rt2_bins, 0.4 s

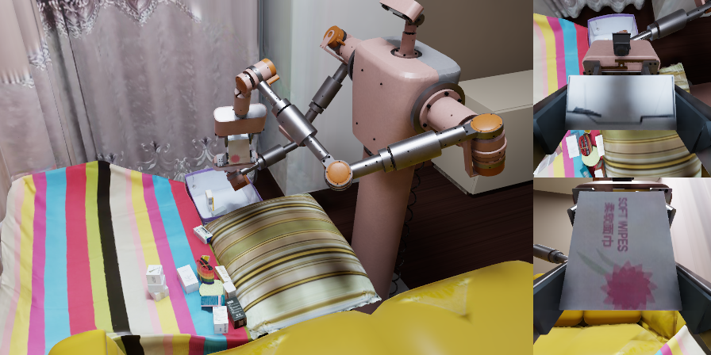R 512 -65 321, 9 76 65, 99 -13 0, 66. L 513 -63 374, -7 -50 -86, -99 13 0, 65. Camera 863 1184 1122, -28 -78 -56, -94 33 0

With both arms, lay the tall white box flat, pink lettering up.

0 128 128 128 128 128 128 62 127 128 129 128 128 127 58
